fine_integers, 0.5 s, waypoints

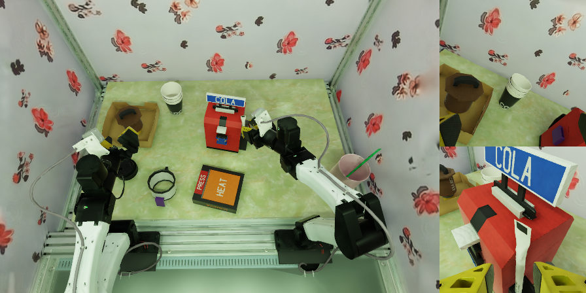R 354 -114 224, 71 63 -32, 68 -73 6, 30. L 271 297 305, 99 -4 -12, 3 -85 52, 93. Camera -158 -15 985, 49 0 -87, -1 -100 -1
35357,-11418,22371,-21048,-8801,-15563,2968,27146,29747,30538,20287,5373,17765,9300

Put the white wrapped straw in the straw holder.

37942,-9854,22451,-21067,-8633,-16092,3022,27144,29747,30563,20278,5371,17772,9300
